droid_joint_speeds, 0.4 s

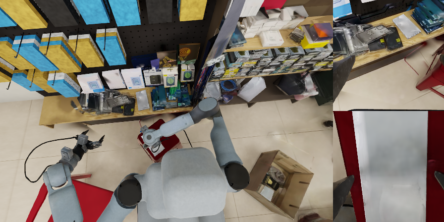R joints -165 -92 103 102 154 -12 75, 260 152 272, 8 5 -100, 51 -86 -1, 101. L joints 136 -51 -111 -122 -51 32 51, 305 458 522, 75 -30 -59, -39 -92 -3, 101. Camera 52 55 1445, 35 -2 -94, -10 -100 -1

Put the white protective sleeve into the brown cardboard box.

[-0.02, 0.00, -0.01, -0.01, -0.02, 0.00, -0.01, 0.00, 0.00, 0.00, 0.00, 0.00, 0.00, 0.00, 0.00, 0.00]
